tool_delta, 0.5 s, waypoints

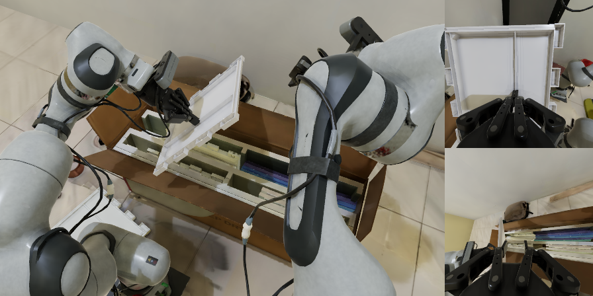R 174 494 506, -28 74 61, 76 56 -33, 45. L -77 665 560, 72 67 -17, -9 -15 -98, 3. Camera 1282, 0 82 57, 100 0 0

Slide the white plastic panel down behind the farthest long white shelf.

R500491500502498502501 L573495555488509526497
